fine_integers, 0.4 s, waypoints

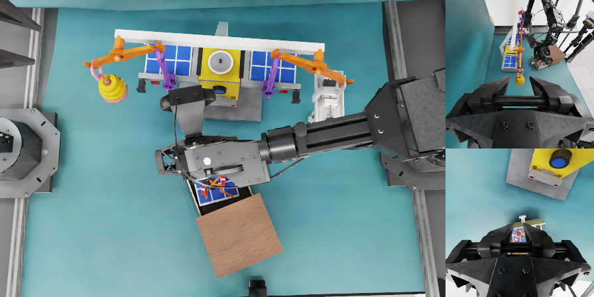R -20 42 93, 26 6 -96, 17 -98 -1, 22. L 114 290 308, -6 -86 -51, -100 6 2, 49. Camera -150 0 778, 20 -1 -98, -2 -100 0
-2010,4231,9270,-30658,-2634,-4097,2159,11411,28973,30827,15381,-16138,8629,4937

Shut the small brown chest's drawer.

-77,4250,9351,-30079,-4443,-4534,2196,11386,28967,30804,15376,-16138,8615,4972
